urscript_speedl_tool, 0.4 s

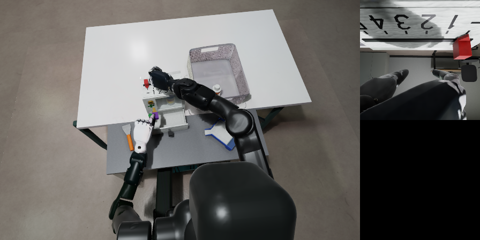R -111 771 570, -13 57 81, -99 0 -16, 39, tips -15 77 174, -17 138 183, -23 96 122, -42 99 120, -60 102 115. L -135 866 404, 38 19 91, 0 -98 20, 14, tips -5 102 167, -6 139 177, 4 105 117, 24 109 118, 42 111 116. Camera 1043, -2 91 40, 100 2 0

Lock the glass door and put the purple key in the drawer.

speedl(in_tool([0.000, 0.000, 0.000, 0.00, 0.00, 0.00]), a=5) # right
rq_move(137) # right
set_thumb([0.000, 0.000, 0.000]) # right
set_index([0.000, 0.000, 0.000]) # right
set_middle([0.000, 0.000, 0.000]) # right
set_ring([0.000, 0.000, 0.000]) # right
set_little([0.000, 0.000, 0.000]) # right
speedl(in_tool([-0.029, 0.002, -0.004, 0.50, -0.02, 0.50]), a=5) # left
rq_move(255) # left
set_thumb([0.000, 0.000, 0.000]) # left
set_index([0.000, 0.000, 0.000]) # left
set_middle([0.000, 0.000, 0.000]) # left
set_ring([0.000, 0.000, 0.000]) # left
set_little([0.000, 0.000, 0.000]) # left
